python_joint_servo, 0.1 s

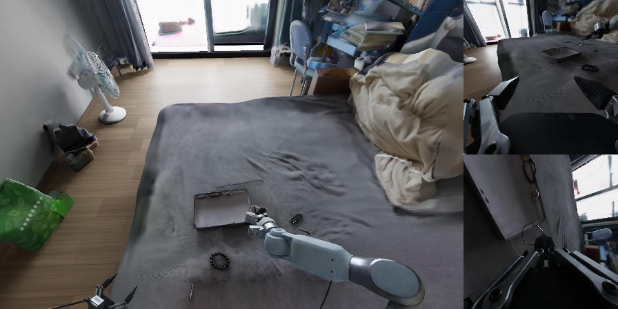R joints 53 56 -101 106 61 -36 16, 645 -77 126, 79 19 -58, 61 -13 78, 2. L joints 119 -64 -97 -117 -48 17 59, 301 442 154, 88 -39 -26, -39 -92 2, 101. Camera 151 24 1113, 64 2 -76, 3 -100 0
right.servo_j([0.931, 0.977, -1.768, 1.858, 1.070, -0.632, 0.278])
right.gripper.move(0.002)
left.servo_j([2.071, -1.119, -1.700, -2.043, -0.841, 0.288, 1.024])
left.gripper.move(0.101)

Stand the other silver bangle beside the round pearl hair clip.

right.servo_j([0.776, 1.105, -1.748, 1.711, 1.109, -0.587, 0.509])
right.gripper.move(0.000)
